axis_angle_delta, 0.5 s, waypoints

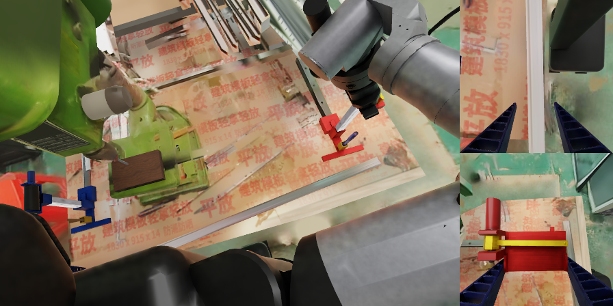R 280 -584 283, -2 -50 -86, -100 2 1, 82. L 96 318 61, 2 -42 -91, -100 -5 0, 57. Camera 74 -247 843, 31 1 -95, -31 -94 -11

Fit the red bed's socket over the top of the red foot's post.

right position: 0.0 -0.2 -0.2; rotation: -0.88 -0.25 0.40 0.2; gripper: 4.2
left position: 0.0 0.0 0.0; gripper: 5.8
